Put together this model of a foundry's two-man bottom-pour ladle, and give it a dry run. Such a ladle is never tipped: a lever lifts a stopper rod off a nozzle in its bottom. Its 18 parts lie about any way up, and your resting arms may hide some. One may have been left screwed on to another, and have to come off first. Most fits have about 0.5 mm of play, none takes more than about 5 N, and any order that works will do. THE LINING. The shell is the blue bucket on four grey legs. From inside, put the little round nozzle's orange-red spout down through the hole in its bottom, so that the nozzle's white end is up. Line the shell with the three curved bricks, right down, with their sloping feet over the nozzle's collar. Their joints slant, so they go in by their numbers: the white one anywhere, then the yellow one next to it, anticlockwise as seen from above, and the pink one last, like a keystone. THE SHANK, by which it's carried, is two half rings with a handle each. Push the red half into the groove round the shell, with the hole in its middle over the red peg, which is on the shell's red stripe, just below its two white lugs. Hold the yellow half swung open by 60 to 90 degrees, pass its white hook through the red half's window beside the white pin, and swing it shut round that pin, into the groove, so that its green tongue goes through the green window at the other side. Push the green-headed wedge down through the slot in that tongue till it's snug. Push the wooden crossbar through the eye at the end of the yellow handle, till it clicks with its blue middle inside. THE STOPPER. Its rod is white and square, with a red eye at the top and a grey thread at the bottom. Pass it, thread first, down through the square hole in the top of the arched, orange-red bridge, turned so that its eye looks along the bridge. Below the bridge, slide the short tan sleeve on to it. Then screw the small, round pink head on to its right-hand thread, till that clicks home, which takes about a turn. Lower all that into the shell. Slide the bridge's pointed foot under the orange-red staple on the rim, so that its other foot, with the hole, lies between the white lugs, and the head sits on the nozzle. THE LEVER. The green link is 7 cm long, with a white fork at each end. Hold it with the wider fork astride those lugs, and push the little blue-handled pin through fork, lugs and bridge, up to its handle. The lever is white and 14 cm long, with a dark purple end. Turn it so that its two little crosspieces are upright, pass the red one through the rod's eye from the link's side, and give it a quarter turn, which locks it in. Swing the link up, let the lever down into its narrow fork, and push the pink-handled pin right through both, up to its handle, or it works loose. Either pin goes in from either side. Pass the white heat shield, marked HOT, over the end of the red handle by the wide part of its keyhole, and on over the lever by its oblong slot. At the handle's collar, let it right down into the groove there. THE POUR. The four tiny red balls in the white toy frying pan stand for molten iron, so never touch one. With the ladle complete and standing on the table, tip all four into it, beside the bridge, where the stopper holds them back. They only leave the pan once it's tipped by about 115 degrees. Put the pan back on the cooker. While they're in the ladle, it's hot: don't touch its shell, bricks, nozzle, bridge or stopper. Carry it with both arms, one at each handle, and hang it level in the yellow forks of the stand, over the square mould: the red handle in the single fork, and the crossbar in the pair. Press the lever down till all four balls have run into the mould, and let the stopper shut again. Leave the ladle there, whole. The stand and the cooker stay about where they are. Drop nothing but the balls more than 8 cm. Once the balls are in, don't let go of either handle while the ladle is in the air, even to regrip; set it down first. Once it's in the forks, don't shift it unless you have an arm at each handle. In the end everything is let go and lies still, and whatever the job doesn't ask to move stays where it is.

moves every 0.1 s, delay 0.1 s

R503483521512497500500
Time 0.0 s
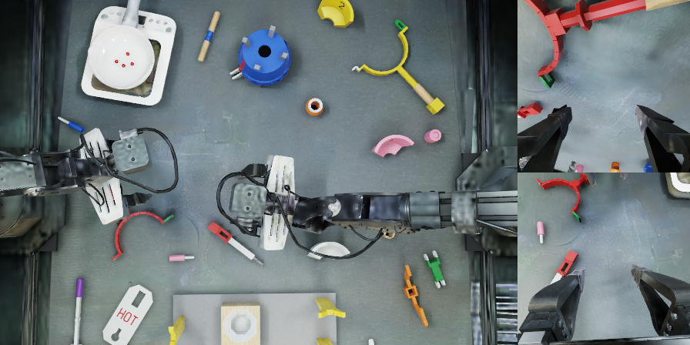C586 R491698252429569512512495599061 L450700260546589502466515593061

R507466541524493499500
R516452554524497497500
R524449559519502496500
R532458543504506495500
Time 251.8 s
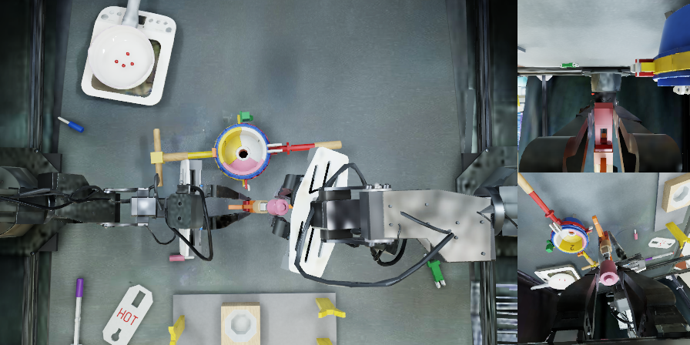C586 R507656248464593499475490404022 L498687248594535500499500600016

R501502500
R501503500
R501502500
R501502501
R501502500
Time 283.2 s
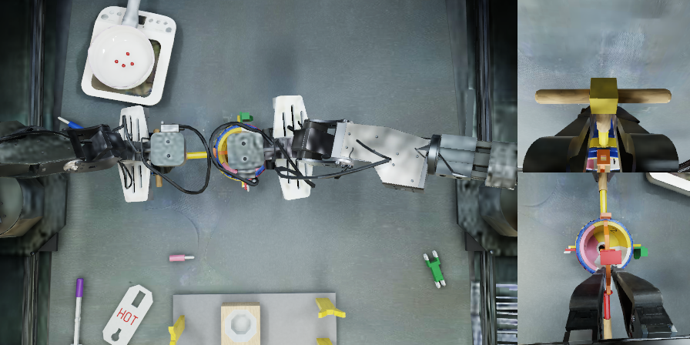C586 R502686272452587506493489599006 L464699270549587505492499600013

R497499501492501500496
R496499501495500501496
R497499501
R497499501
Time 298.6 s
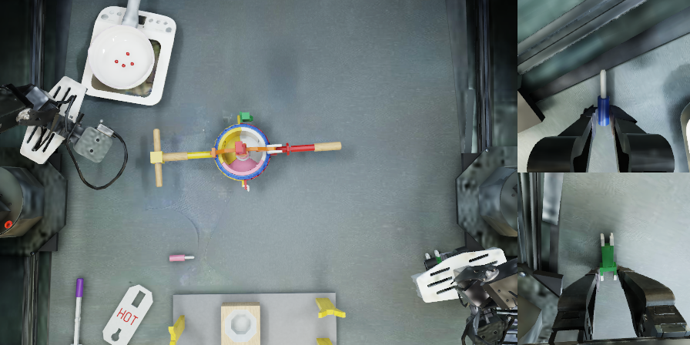C586 R585708223500600500405500469022 L413708285499600499546501589010

R488459502498517507490 L511437502505499494491
R483467506496528511490 L526432502505496493491
R479475509494535514490 L538432503504494493491
R476481510492539516490 L551436501503493493491
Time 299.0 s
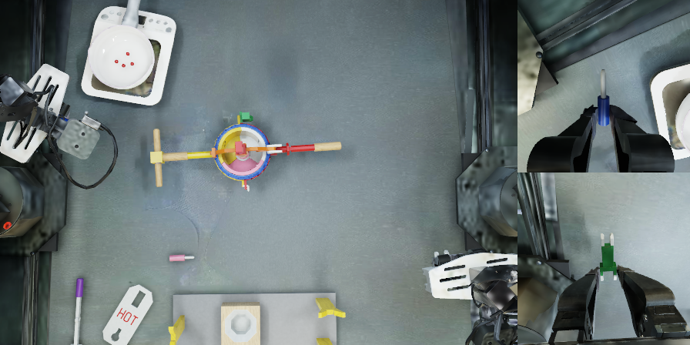C586 R582697225489599498401489498022 L419687286504600504541495591010

R477484512491539515490 L557440500502492493491
R479487512490538515490 L562447496500493494491
R480487513489539515490 L565452493499493495491
R480487512487538515490 L569458487498492496491
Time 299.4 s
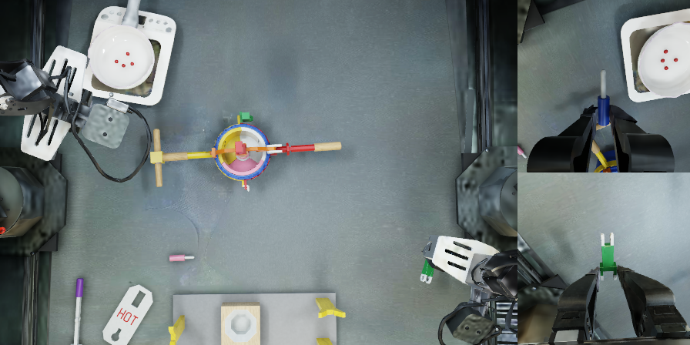C586 R576693229470595496415476548022 L439670285509599506531492595010

R480487512485537515490 L572463482498492496491
R480487512483536515490 L573471475497493496491
R480486511482536515490 L572477471497493496491
R481485511481535515490 L571485465497493497491
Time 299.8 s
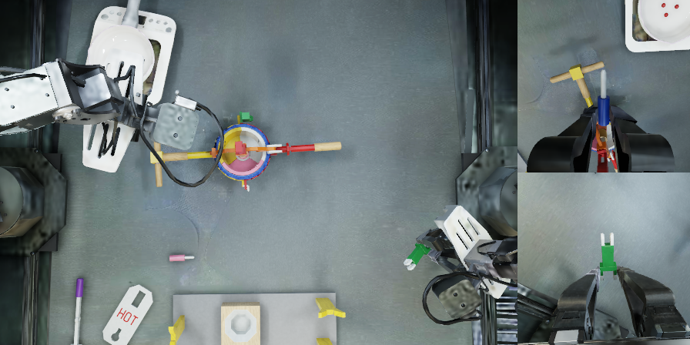C586 R571690232455589495446478581022 L460662279509600504521495598010

R481484510480534515490 L569490462497493498491
R482483511478532515490 L566498457498494498491
R483483510476531515490 L563504454498494498491
R488488508485520510490 L558512452498494498491
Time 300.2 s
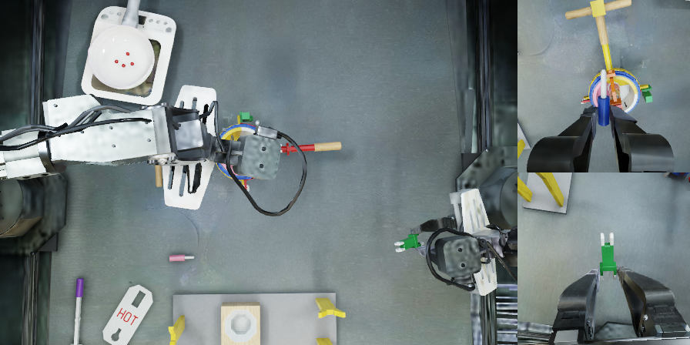C586 R566685235440579494487498599022 L483663266508600501511498599010

R492493504494509505490 L555516452498495498491
R495495502499502502490 L550524452499495499491
R496495501 L546529453499495499491
R496496501 L540536456499496499491
